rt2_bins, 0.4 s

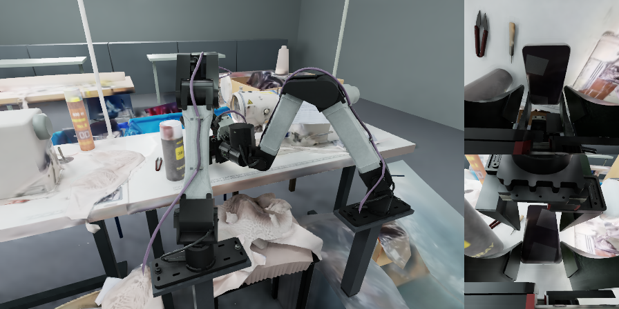R 416 97 65, 96 28 -8, 28 -96 2, 77. L 453 112 84, 35 11 -93, 27 -96 -1, 86. Camera -394 322 480, 83 -31 -46, -35 -94 0

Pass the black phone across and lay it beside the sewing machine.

0 128 128 128 128 128 128 151 129 129 119 128 127 128 0
